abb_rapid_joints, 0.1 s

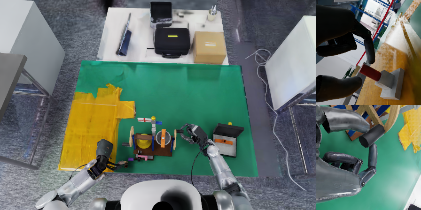R joints -21 -15 26 -65 -10 14 -11, 444 -138 146, 8 97 -21, 99 -10 -9, 20, tips 66 134 62, 40 128 140, 26 99 68, 2 107 71, -20 113 68. L joints -19 41 -54 -98 -73 -30 25, 373 318 55, 34 51 -79, -78 62 6, 27, tips 50 -125 89, 6 -129 146, -8 -97 68, -29 -99 69, -49 -98 67. Camera 79 14 1326, 41 -2 -91, -3 -100 1
T_ROB_R: MoveAbsJ [-20.8,-14.9,26.3,-64.5,-10.3,13.6,-11.4], vmax, fine, tool0;
T_ROB_R: g_MoveTo 20.1;
T_ROB_R: Set_thumb [66.5,133.9,62.2];
T_ROB_R: Set_index [39.8,128.0,140.5];
T_ROB_R: Set_middle [25.9,99.3,68.4];
T_ROB_R: Set_ring [1.6,106.7,71.3];
T_ROB_R: Set_little [-20.4,113.0,67.7];
T_ROB_L: MoveAbsJ [-18.7,40.5,-53.9,-98.2,-73.3,-30.3,25.0], vmax, fine, tool0;
T_ROB_L: g_MoveTo 27.2;
T_ROB_L: Set_thumb [50.1,-125.0,88.7];
T_ROB_L: Set_index [6.2,-129.2,146.3];
T_ROB_L: Set_middle [-8.4,-96.7,67.9];
T_ROB_L: Set_ring [-29.4,-99.5,69.5];
T_ROB_L: Set_little [-49.3,-97.6,67.4];

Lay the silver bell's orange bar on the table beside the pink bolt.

T_ROB_R: g_MoveTo 0.0;
T_ROB_R: Set_thumb [66.6,133.9,62.4];
T_ROB_R: Set_index [39.8,128.0,140.4];
T_ROB_L: MoveAbsJ [-18.7,41.1,-53.3,-105.4,-72.2,-36.1,25.9], vmax, fine, tool0;
T_ROB_L: g_MoveTo 31.7;
T_ROB_L: Set_thumb [49.7,-125.3,87.9];
T_ROB_L: Set_index [6.3,-128.5,146.0];
